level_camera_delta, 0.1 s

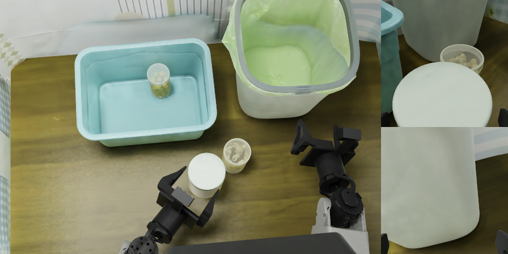R 294 1096 307, -6 38 92, 95 30 -6, 89. L 20 1127 186, 58 27 77, 80 0 -60, 89. Camera 1273, 0 96 27, 100 0 0

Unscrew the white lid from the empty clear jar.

R500500500500500500499 L508502513500500500500
